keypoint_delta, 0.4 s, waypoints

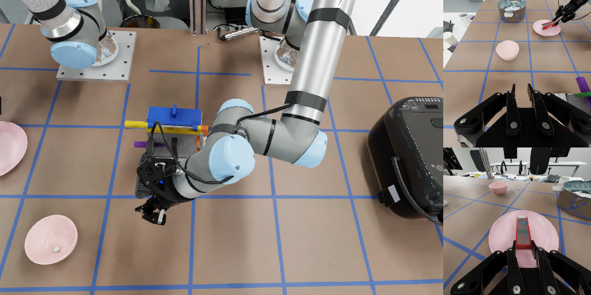R -654 773 448, 30 63 -72, -93 0 -38, 37. L -146 666 205, -64 77 -2, -2 1 100, 32. Camera 823, 6 88 47, 100 -7 0

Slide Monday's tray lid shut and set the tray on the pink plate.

R501518500466499485534499513 L500500500500500505500500496
